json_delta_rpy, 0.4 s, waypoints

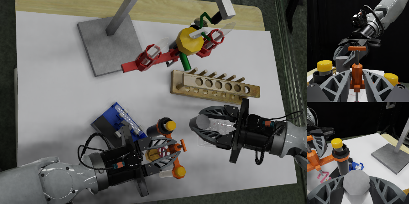R 280 -222 180, 34 79 -51, 92 -39 0, 35. L 225 -143 184, 20 -98 6, -98 -20 0, 16. Camera 149 203 924, 22 -38 -90, -10 -93 37

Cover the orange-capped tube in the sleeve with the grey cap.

{"right": {"position": {"x": 10.2, "y": 13.8, "z": 43.5}, "rotation": {"roll": 0.0, "pitch": -0.2, "yaw": 25.9}, "grip": 0.00}, "left": {"position": {"x": 0.1, "y": 0.0, "z": 0.0}, "grip": 0.00}}
